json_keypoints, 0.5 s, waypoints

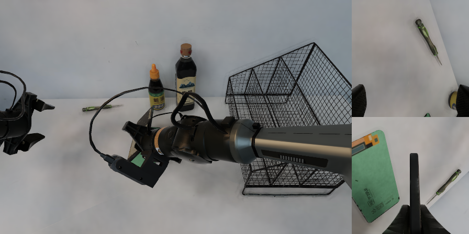R 334 114 126, 49 52 -70, 15 74 65, 6. L 392 369 150, 71 -12 -69, 61 -39 69, 75. Camera 16 21 556, 69 1 -73, 0 -100 -2
{"right": {"points": [275.0, 51.9, 210.1, 331.7, 104.2, 117.2, 335.6, 123.8, 134.4]}, "left": {"points": [307.1, 383.9, 233.0, 421.1, 350.6, 182.6, 363.8, 387.9, 117.3]}}

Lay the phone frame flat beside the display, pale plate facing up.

{"right": {"points": [296.3, 112.6, 160.5, 353.0, 202.0, 103.1, 363.9, 203.5, 119.8]}, "left": {"points": [305.9, 384.0, 230.3, 419.8, 352.5, 178.3, 360.9, 390.1, 113.6]}}
